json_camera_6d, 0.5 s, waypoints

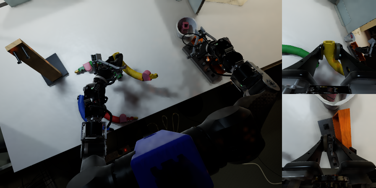R 258 -201 898, -16 -19 97, 90 -43 7, 12. L -102 -154 825, 34 -75 57, 83 -5 -56, 30. Camera 919, 0 -16 -99
{"right": {"position": [0.258, -0.201, 0.898], "rotation": [-0.402, -0.885, -0.235, 0.902, -0.427, 0.065], "gripper": 0.012}, "left": {"position": [-0.102, -0.154, 0.825], "rotation": [-0.447, -0.664, -0.600, 0.826, -0.049, -0.561], "gripper": 0.030}}

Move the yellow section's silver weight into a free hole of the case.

{"right": {"position": [0.256, -0.195, 0.923], "rotation": [-0.405, -0.883, -0.237, 0.899, -0.432, 0.072], "gripper": 0.000}, "left": {"position": [-0.103, -0.154, 0.825], "rotation": [-0.444, -0.668, -0.597, 0.827, -0.048, -0.561], "gripper": 0.000}}
